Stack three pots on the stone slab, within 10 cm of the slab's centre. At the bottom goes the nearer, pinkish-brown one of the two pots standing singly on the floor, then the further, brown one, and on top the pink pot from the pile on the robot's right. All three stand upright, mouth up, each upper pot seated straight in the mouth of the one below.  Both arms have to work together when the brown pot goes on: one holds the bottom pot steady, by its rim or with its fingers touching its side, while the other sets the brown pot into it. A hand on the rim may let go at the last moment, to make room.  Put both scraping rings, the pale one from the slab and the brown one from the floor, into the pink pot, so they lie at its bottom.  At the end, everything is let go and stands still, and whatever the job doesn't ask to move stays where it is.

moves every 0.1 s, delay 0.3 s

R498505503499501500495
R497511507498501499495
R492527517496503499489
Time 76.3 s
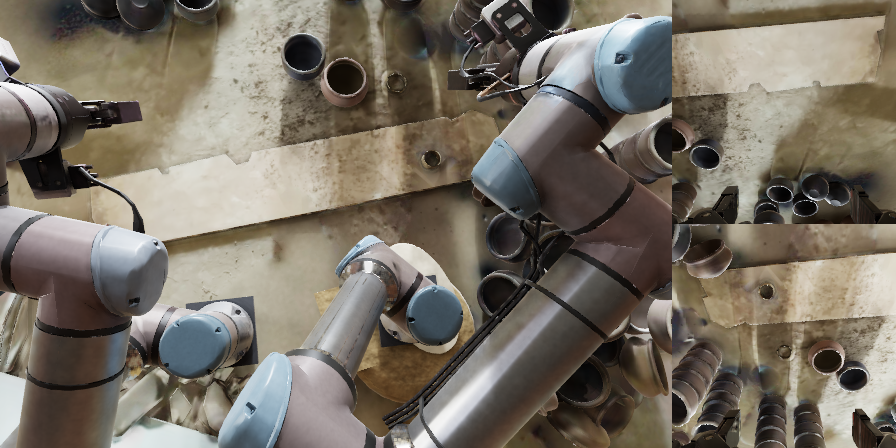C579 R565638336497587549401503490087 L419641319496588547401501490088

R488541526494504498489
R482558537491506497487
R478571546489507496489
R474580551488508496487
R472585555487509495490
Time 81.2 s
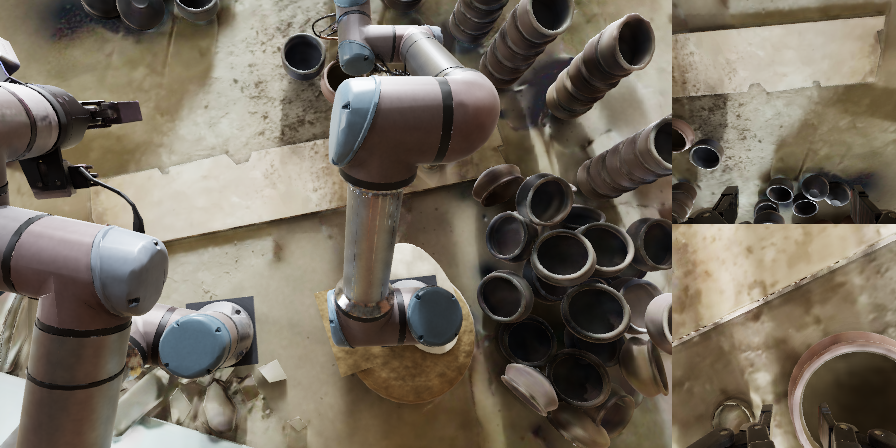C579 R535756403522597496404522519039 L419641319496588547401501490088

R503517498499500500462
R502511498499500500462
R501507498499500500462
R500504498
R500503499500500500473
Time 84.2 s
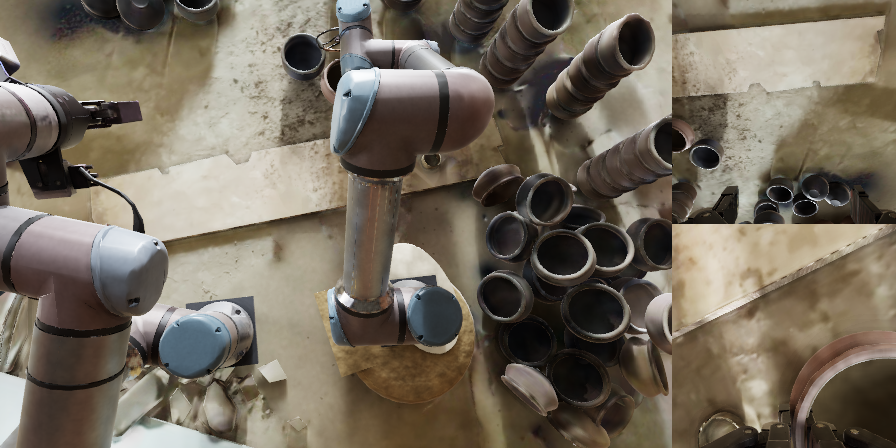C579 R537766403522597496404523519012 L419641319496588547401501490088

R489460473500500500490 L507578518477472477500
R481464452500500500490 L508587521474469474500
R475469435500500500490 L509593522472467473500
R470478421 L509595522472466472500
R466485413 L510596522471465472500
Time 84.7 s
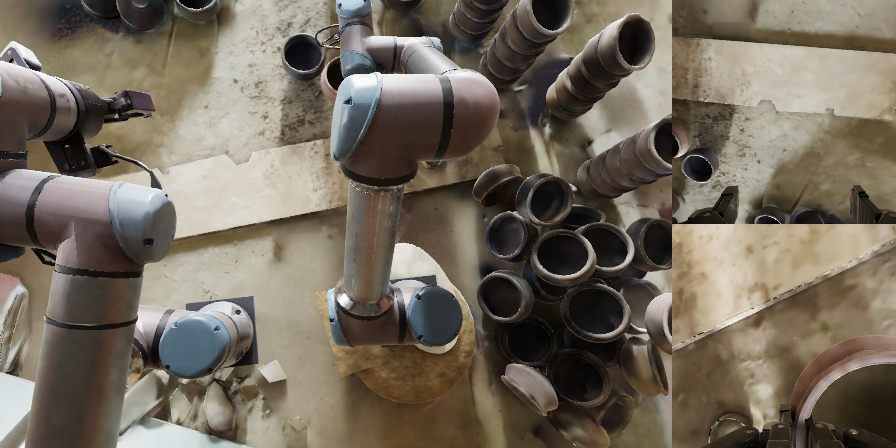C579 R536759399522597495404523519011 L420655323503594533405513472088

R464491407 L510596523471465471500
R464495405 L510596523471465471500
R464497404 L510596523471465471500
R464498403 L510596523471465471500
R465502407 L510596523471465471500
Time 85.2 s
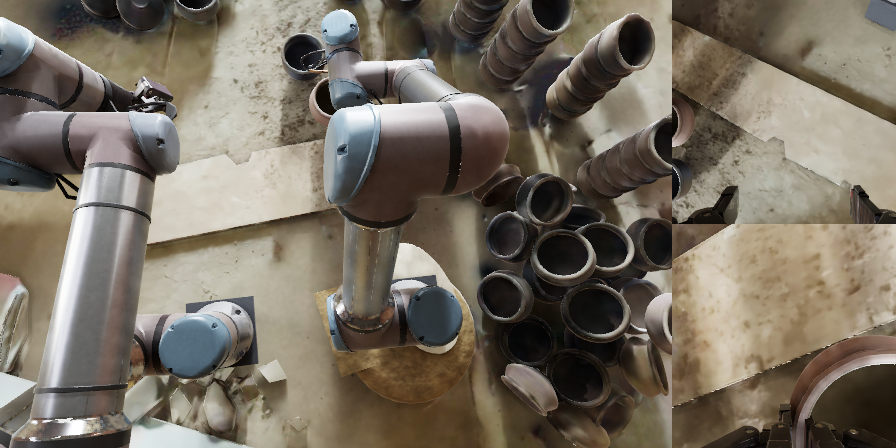C579 R527753377522597495404523519010 L423684329524597509427524436088

R467505411 L510596524471465471500
R471510421 L509590522473467473500
R474513431 L508584521474470475500
R480512447 L506567517480476480500
R485510461 L505552514484481484500
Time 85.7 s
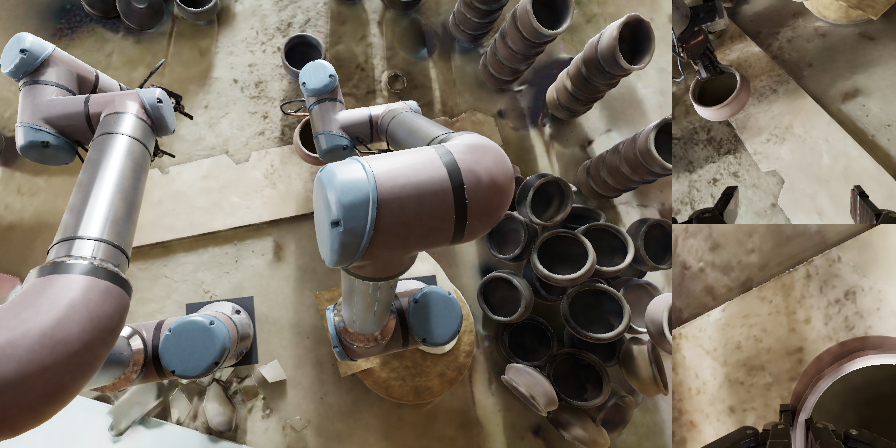C579 R517754349522597495404523519011 L427712337551586494462516409088

R490506475 L503534509490488490500
R494503485 L502520506494492494500
R496501492 L501510503497496497500
R498500496 L500505502498498498500
R498499498 L500502501
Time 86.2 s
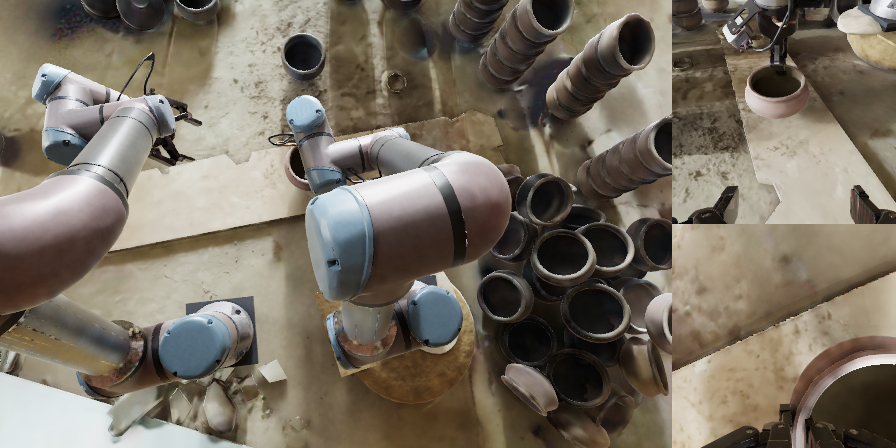C579 R511757334522597495405523519010 L429731341569572492487502401088

hold
hold
hold
hold
hold
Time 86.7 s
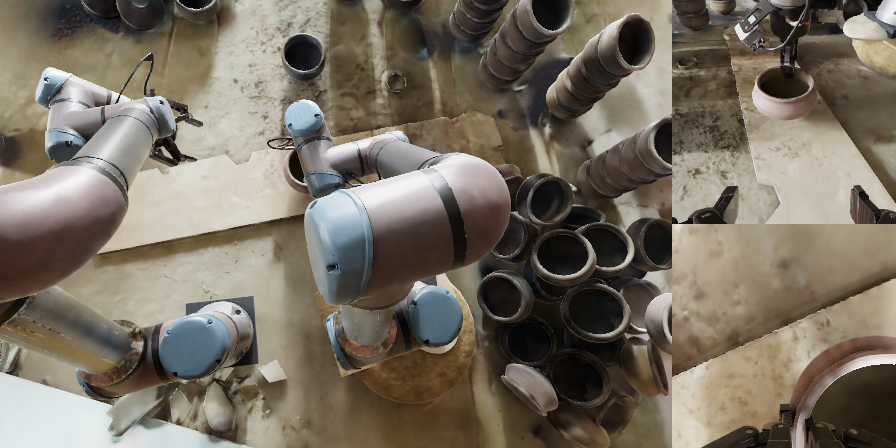C579 R510757332522597495404523519010 L429733342570571492490500401088

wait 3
R501503501
R501506501
R501510501
R501515500
R501514499
R501513499
R501509499500500500523
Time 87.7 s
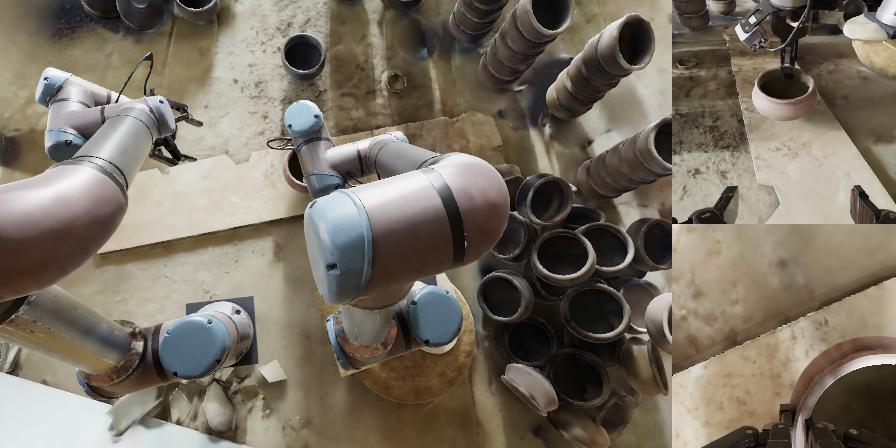C579 R510758332522597496404523519010 L429733342571570492490500401088

R501506499500500500523
R501504499500500500523
R500503499500500500523
R501502499499500500516
R501502499
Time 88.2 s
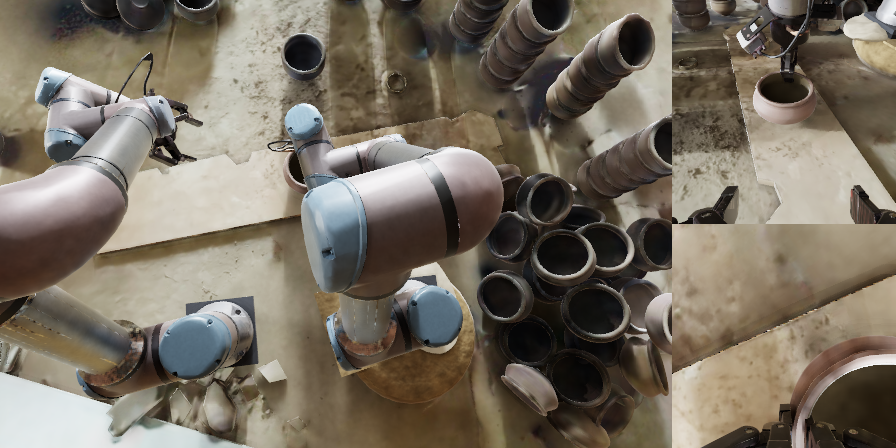C579 R510761332522597496404523519014 L429733342570571492490500401088

hold
hold
hold
hold
hold
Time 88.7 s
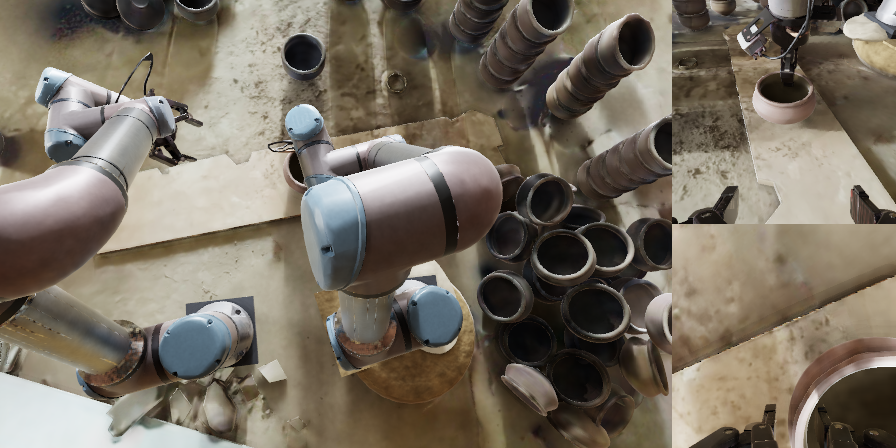C579 R510761332522597496404523519033 L429733342571571492490500401088

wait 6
R499495501
R498491501
R496479501
R494468501
R494459509
R493454517
R493459536 L504504500
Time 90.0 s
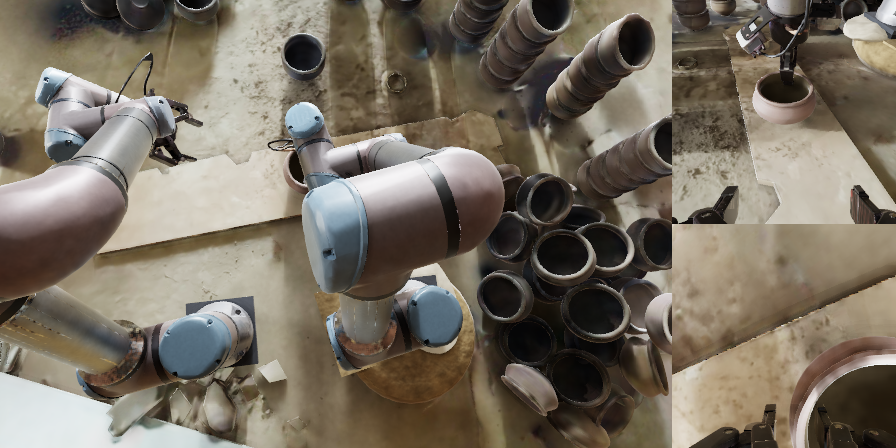C579 R510760332522597495404523519033 L429733342571570492490500401088

R493466553 L509507500
R493477572 L523518499
R493485586 L536527498500500499500
R493493595500500501500 L551538497500500498500
R492496600 L562546496500500497500
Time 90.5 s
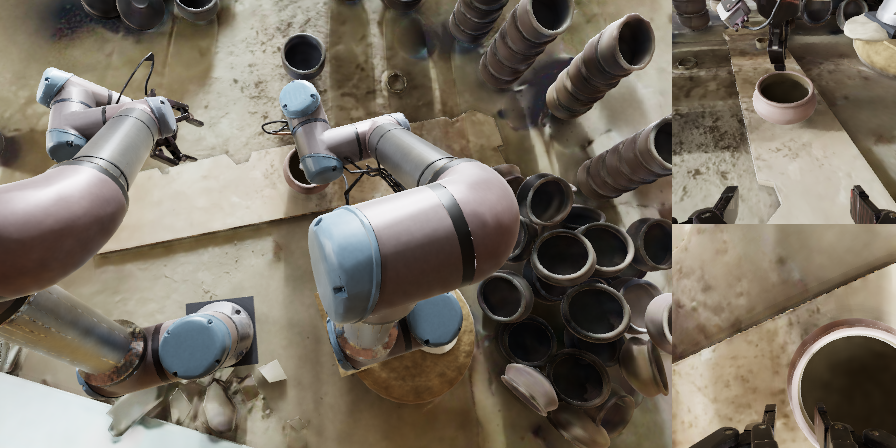C579 R508748340522597495404522519033 L430734342571570492490500401088

R492498603500500501504 L570551495500500496500
R492499604 L574553494500500496500
R492500605500500501505 L571551494500500497500
R492500605500500501505 L568548493
R492501604 L561543493
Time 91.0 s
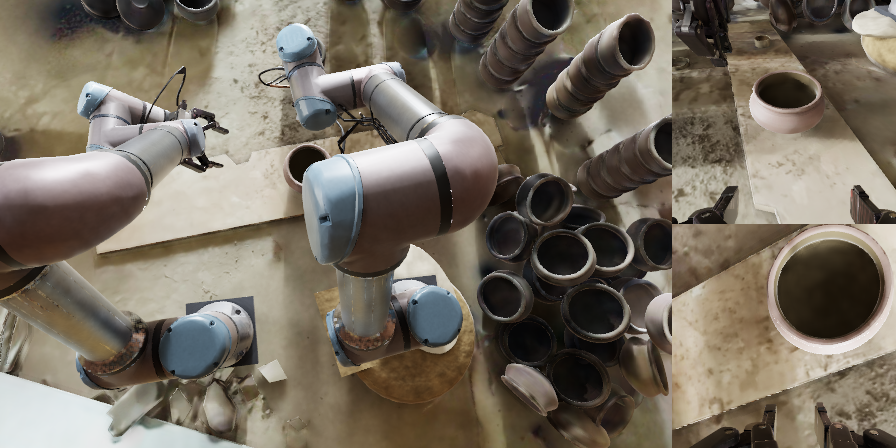C579 R506745368521598496404522519033 L445745341572569493490500401088

R492503604 L555538494
R493505597 L547532494
R494508591 L541528495
R495509572 L532522496
R496509556 L524517497
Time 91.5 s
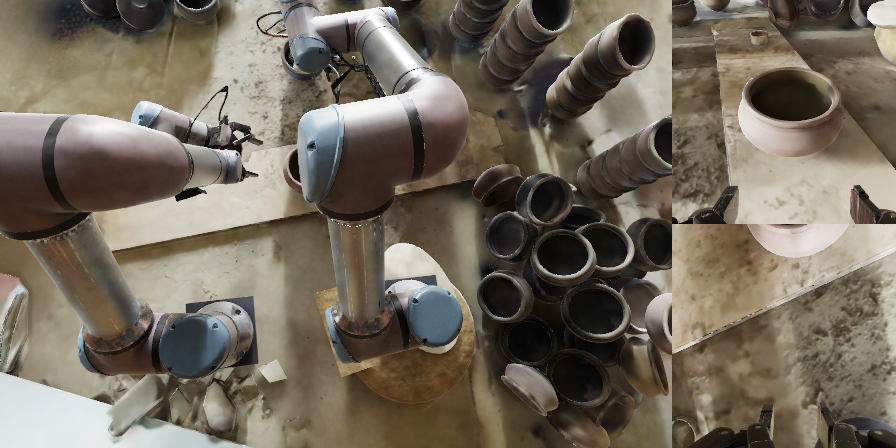C579 R503745400520598496404521519038 L464759340573568493490500401088

R498507536 L516511498
R499505521 L509507498
R500503511 L505504499
R500502505 L502502499
R501502501
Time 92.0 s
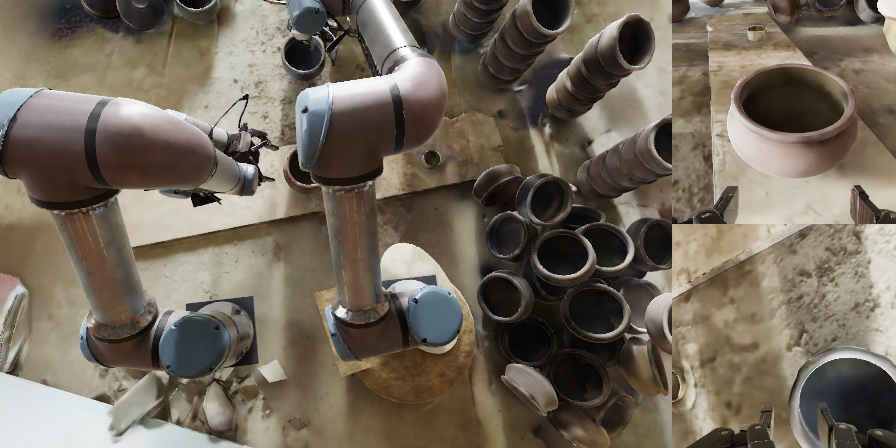C579 R502747420520598496404521519038 L474765339573567493490500401088

hold
R501501498
R500500498
R500500498
hold
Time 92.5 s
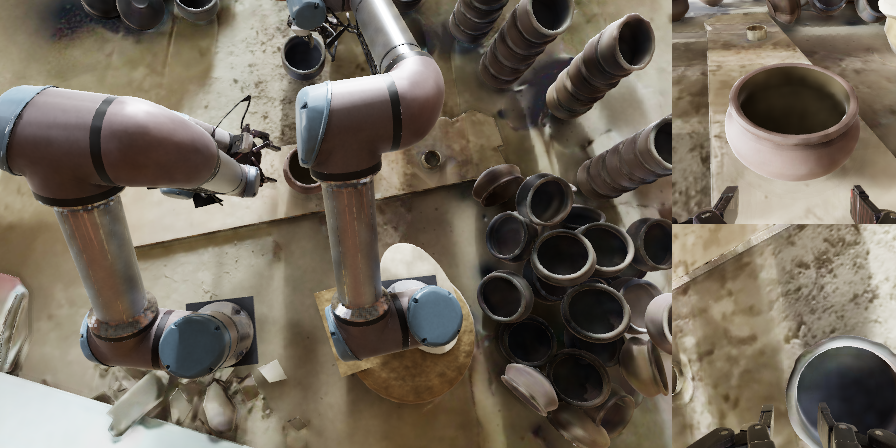C579 R502747423520598496404521519038 L475766339573567493490500401088

hold
R500497500
R499497501
R499497501
hold
hold
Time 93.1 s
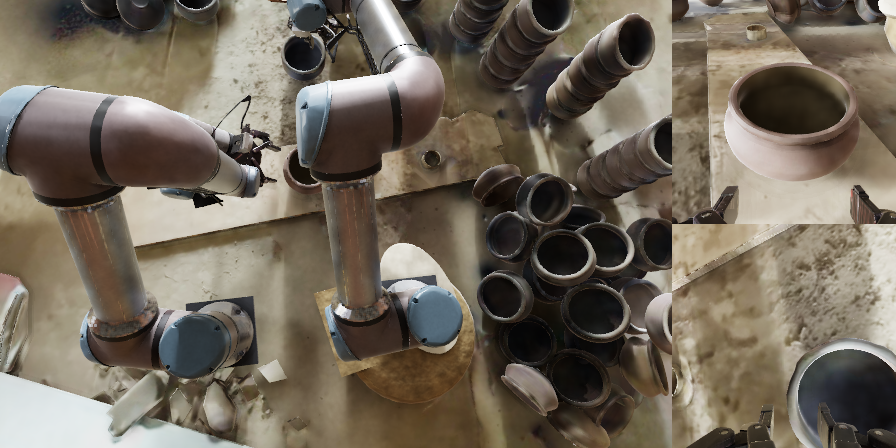C579 R502748422520598495404521519038 L475766338573567493490500401088

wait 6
R501507499 L503500500
R502512499 L506501500
R505525498 L513502499
R507538496 L519504498
R509546496 L521504497
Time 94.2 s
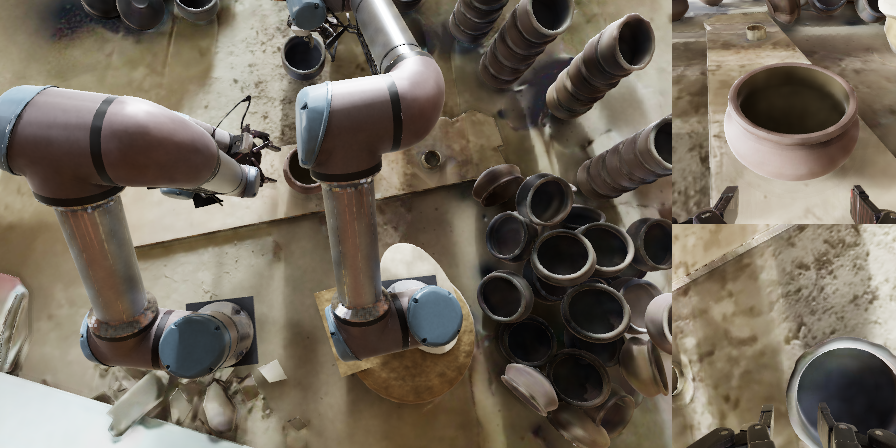C579 R502747423520598496404521519038 L475766338573567493490500401088

R511550496 L521504497
R510546497 L518503497
R510542497 L515502498
R508532498 L511502498
R507525498 L508501499
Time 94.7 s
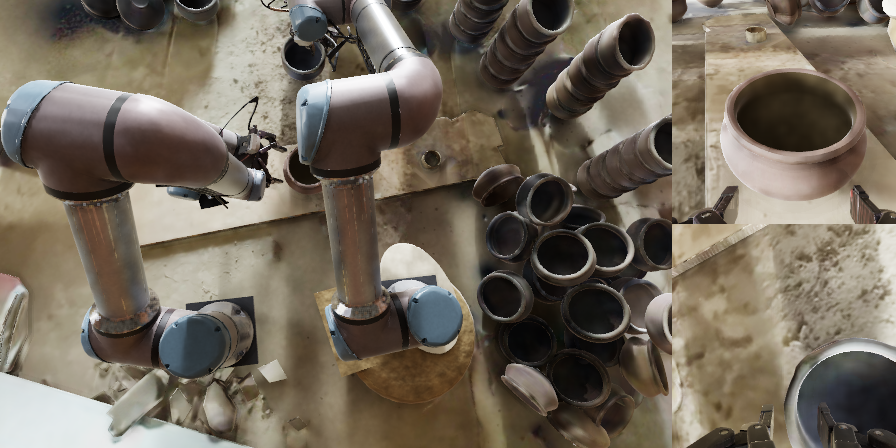C579 R503757422520598496404521519038 L480767338574567493490500401088

R505517499500500500462 L505501499
R504511499500500500462 L503501499
R503507499500500500462 L501501499
R502505499
R502504499500500500473
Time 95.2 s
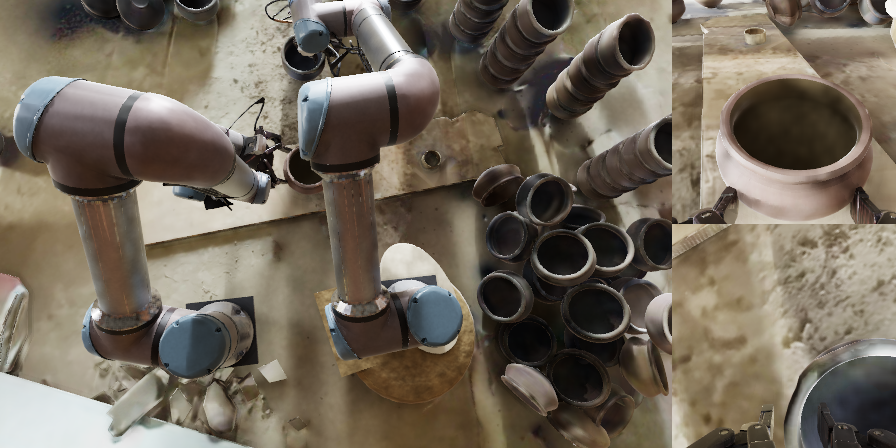C579 R505765421520598496404521519038 L483767338574567493490500401088

R502503499500500500489
R501503499499500500492
R501503498499500500492
R500503498499500500492
R500503498
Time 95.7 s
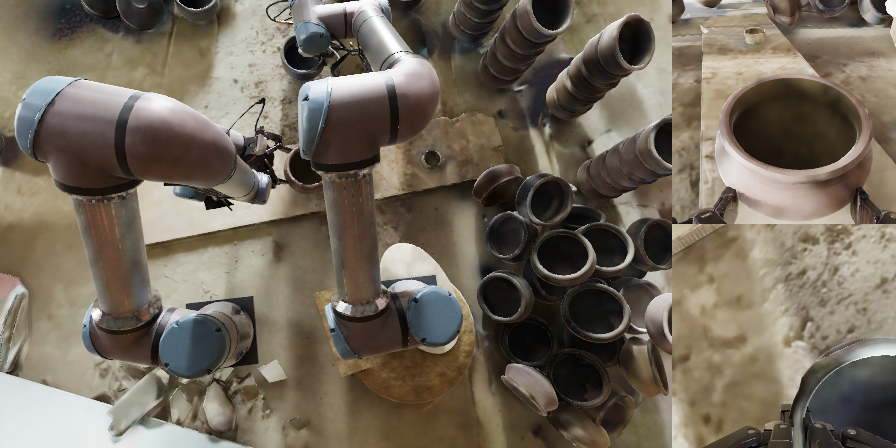C579 R506766422520598497404521519008 L483767338573567493490500401088

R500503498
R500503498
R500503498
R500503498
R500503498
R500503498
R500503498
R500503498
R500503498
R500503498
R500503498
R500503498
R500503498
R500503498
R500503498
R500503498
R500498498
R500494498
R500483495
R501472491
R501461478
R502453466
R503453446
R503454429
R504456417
